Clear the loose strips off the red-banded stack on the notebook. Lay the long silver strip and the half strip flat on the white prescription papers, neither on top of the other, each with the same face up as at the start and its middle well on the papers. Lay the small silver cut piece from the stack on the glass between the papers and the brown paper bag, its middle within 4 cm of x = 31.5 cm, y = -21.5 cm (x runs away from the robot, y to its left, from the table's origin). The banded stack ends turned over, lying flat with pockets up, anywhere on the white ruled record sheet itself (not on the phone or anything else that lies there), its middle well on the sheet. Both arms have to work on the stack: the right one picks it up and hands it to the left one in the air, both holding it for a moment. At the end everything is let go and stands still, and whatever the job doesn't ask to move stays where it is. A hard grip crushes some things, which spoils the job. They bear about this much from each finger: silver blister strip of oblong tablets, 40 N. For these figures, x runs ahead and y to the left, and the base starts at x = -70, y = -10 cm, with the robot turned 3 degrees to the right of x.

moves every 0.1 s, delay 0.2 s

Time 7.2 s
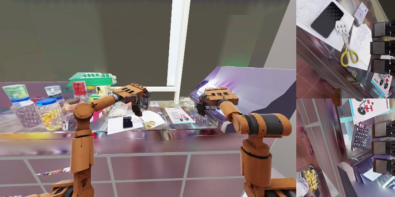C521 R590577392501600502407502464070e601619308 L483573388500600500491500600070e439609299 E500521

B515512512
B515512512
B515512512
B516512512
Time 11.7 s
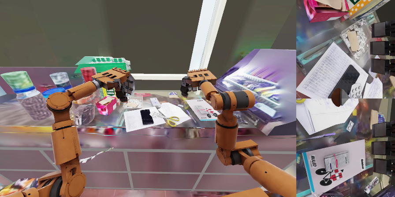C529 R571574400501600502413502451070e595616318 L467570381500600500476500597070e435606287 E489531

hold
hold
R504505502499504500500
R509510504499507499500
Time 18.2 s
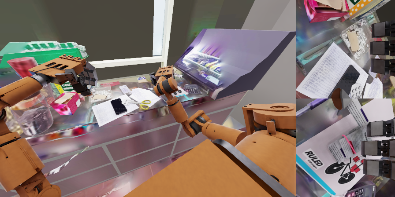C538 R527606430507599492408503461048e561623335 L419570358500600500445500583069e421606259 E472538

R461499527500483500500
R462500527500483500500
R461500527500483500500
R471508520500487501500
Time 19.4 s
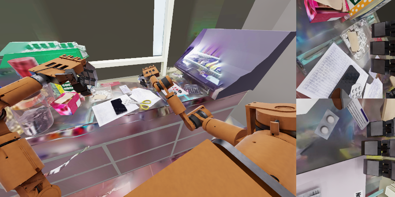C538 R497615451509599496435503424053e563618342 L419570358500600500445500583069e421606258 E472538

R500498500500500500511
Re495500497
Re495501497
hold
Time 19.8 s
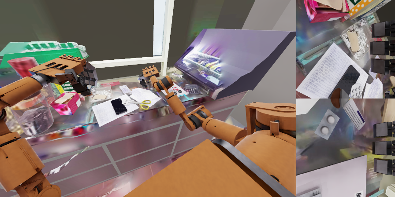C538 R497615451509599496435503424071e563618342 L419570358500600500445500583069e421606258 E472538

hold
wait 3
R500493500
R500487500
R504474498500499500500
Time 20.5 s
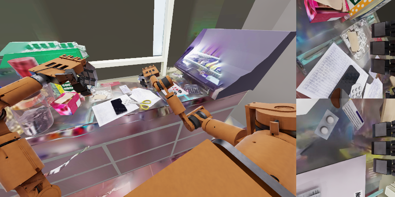C538 R497615451509599496435503424070e562618341 L419570358500600500445500583069e421606258 E472538

R507460497500497500500
R525472488499491501507
R542486480499486501507
R551496477498483501506
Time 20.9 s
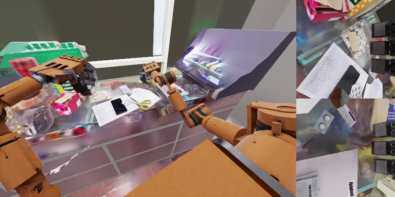C538 R499603449510599497439503421073e566616344 L419570357500600500445500583069e421606258 E472538

R552501477498483501506
R552499476499483502506
R552500476498483501507
R551499477498483501508
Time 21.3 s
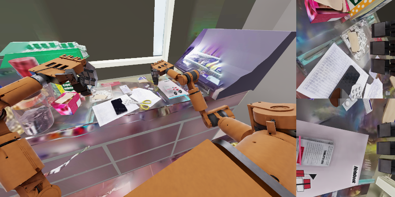C538 R520601440510599497459501409083e596618346 L419570358500600500445500583069e421606259 E472538

R549499477498484502507
R533498483499489502500
R521499489499493501500
R510499495499496501500
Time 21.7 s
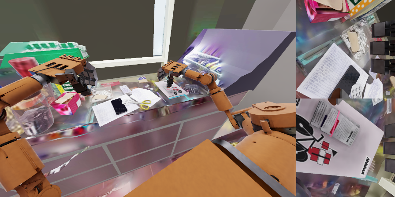C538 R541601432510599498481500402094e626612340 L419570358500600500445500583069e421606259 E472538

R502499498
hold
hold
hold
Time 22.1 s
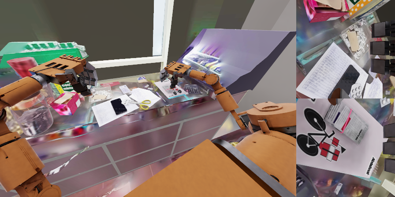C538 R544602429510599497487498401093e632610337 L419570358500600500445500583069e421606259 E472538

hold
R505503504500502500500
R509508508500504500500
R514515511500506500500
R517521514500507500500
R510517508500504500500
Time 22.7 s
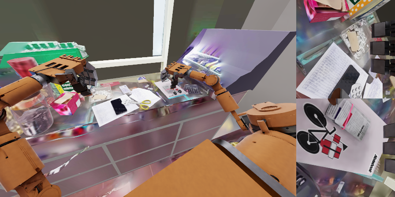C538 R546603431510599497484498401093e632610336 L419570358500600500445500583069e421606259 E472538

R502510502
R500505500
hold
hold
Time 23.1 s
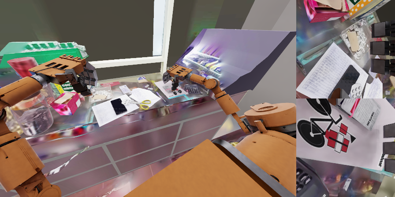C538 R550610435509599496478498403093e634612333 L419570358500600500445500583069e421606259 E472538

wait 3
R500502500
hold
R500501500
R500502500
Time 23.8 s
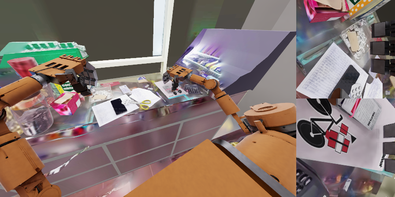C538 R550610435509600496478498402093e634612333 L419570358500600500445500583069e421606259 E472538

hold
R500502500
R500502500
hold
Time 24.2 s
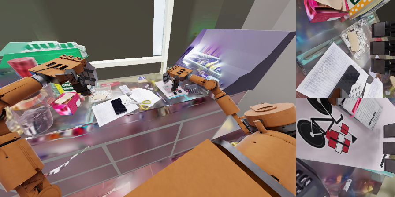C538 R550611435509600496478498403093e634612333 L419570358500600500445500583069e421606259 E472538

hold
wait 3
R499500500500500500492
R499501501500500500492
R499501501500500500495
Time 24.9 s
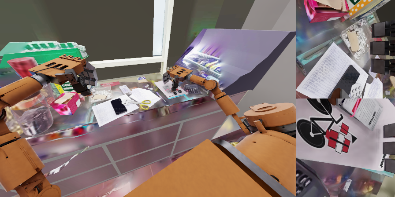C538 R550611435509600497478499403088e634613332 L419570358500600500445500583069e421606259 E472538

R499501501500500500492
R500501500500500500495
R500502499500500500493
hold
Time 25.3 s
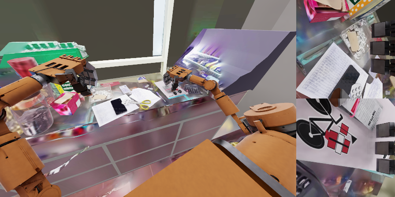C538 R550611435508600496478498403074e634613332 L419570358500600500445500583069e421606259 E472538

hold
R500497500
R500494500
R498486499
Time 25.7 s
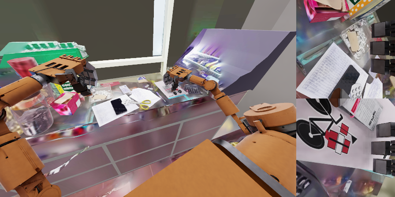C538 R550612435508600496478498403071e634613332 L419570358500600500445500583069e421606259 E472538

R496480498
R495483499
R494488499
R496494499
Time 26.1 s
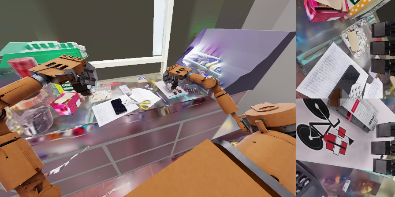C538 R549607434509599495478498403071e633612334 L419570358500600500445500583069e421606259 E472538

R499498500
hold
hold
R492500499
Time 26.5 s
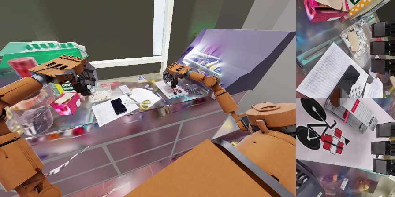C538 R548605434509599496478498403071e631612336 L419570358500600500445500583069e421606259 E472538

R485500498500498500500
R471500495500496500500
R458501493500496500500
R451502492500495500500
R449501492500494500500
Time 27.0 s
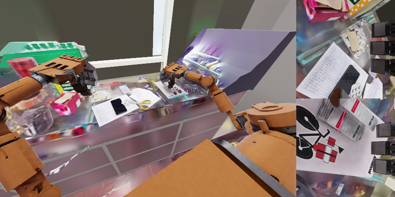C538 R542605433509600496480498402071e628613338 L419570358500600500445500583069e421606258 E472538

R448501491500495500500
R449502491500495500500
R449502492500494500500
R449501492500495500500
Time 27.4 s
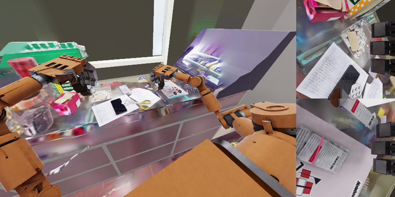C538 R518606429510599497488498401071e612616344 L419570358500600500445500583069e421606258 E472538

R449501491500495500500
R448502491500494500500
R452504492500495500500
R457506493500496500500
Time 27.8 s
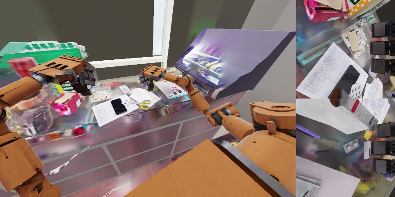C538 R497607425510599497496498400071e598617347 L419570358500600500445500583069e421606258 E472538

R473513495
R488519497
R496516499
R499509500
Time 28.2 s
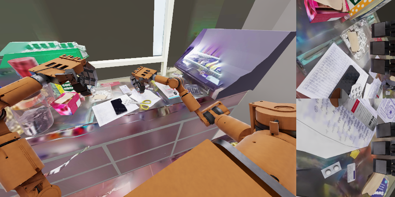C538 R482610422510599499501498400071e588617348 L419570357500600500445500583069e421606258 E472538

R499503500500499501513
R500500500500499501513
R500499500500500500511
R500498500500500500507e494503497
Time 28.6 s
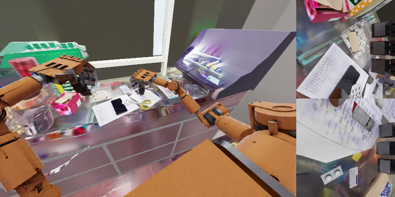C538 R481614422510600499502498400082e588619347 L419570358500600500445500583069e421606258 E472538

Re495503497
hold
hold
hold
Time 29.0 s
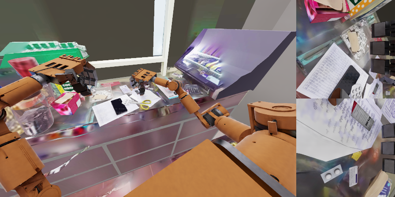C538 R482614423510599499502499400090e587619346 L419570358500600500445500583069e421606258 E472538

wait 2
R500494500
R500488500
R504477501500504499500
R508465501501507500500
R522476503502518499500
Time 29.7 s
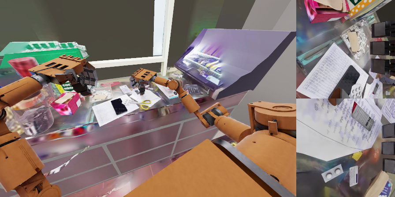C538 R482611422511599497501497400090e586619347 L419570358500600500445500583069e421606258 E472538

R533488504501529499500
R539499506501533497494
R537501504501532498494
R536500503501531499500
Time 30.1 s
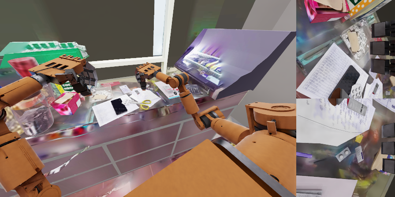C538 R492602423509599496471499404086e577621343 L419570358500600500445500583069e421606258 E472538

R537501503501532499500
R536501503501532498494
R536500502501531498493
R535500502501531499495e474489498
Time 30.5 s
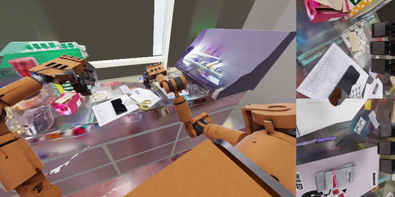C538 R507602425508599493430500428080e562624334 L419570358500600500445500583069e421606258 E472538

R536498503501532499493e476484504
R535498502501530498500
R533498502501529498500
R523499501501521499500
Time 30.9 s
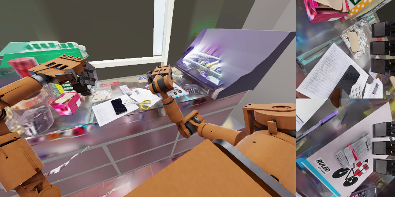C538 R522603427505599490406501467070e551620333 L419570358500600500445500583069e421606258 E472538

R514498501501512499500
R506498501500505500500
R502499500e495498497
Re496500496
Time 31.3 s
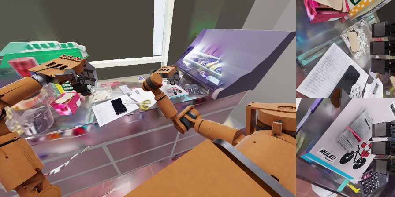C538 R531603428503599490400503491070e546615335 L419570358500600500445500583069e421606258 E472538

hold
hold
hold
hold
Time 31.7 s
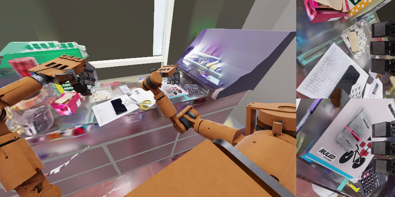C538 R531602428503600491400502493070e545614335 L419570358500600500445500583069e421606258 E472538

hold
R505502502
R510505503
R520511507500502500500
R529515510
R524518507
R514519504500501500500e508511492
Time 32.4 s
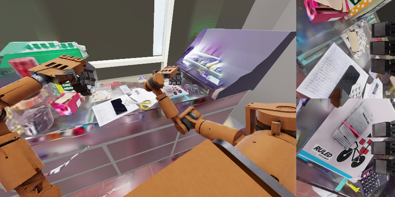C538 R536605430503599490400502494070e548616335 L419570358500600500445500583069e421606258 E472538

R506515502e501507492
R502509500
R501505500500500500493
R501502500500500500493
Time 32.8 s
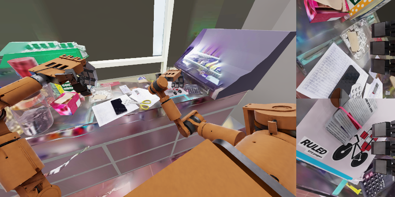C538 R542611432503599490400502495070e552620333 L419570358500600500445500583069e421606258 E472538

R501501500500500500488
R501501501500500500486
R500501500
R499501499
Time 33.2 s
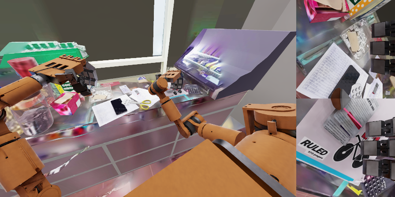C538 R542613432503599490400502495049e552621332 L419570358500600500445500583069e421606258 E472538

hold
hold
R501497500
R500493500
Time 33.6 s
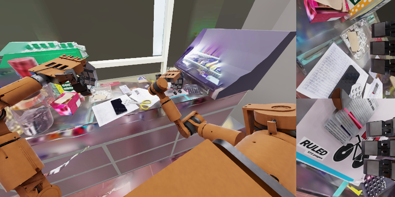C538 R542613432502600491400502495048e552621332 L419570358500600500445500583069e421606258 E472538

R498486500
R496481499
R494483499
R493489499e488494498
R496494499e491497496
